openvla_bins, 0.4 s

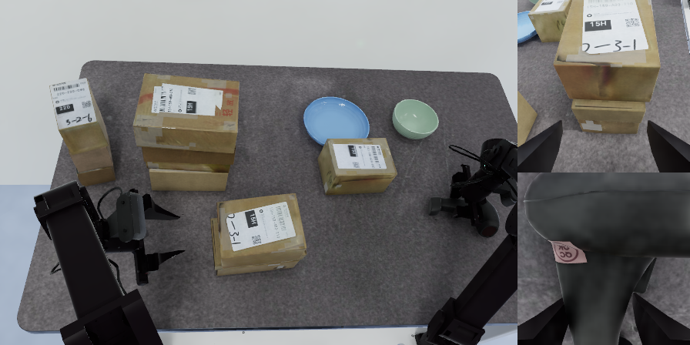R 515 93 1070, -12 53 84, -14 83 -54, 48. L -157 117 760, 75 9 66, 21 91 -36, 64. Camera 911, 11 -54 -84

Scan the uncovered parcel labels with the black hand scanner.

129 127 128 129 129 129 9 128 128 128 128 128 128 182
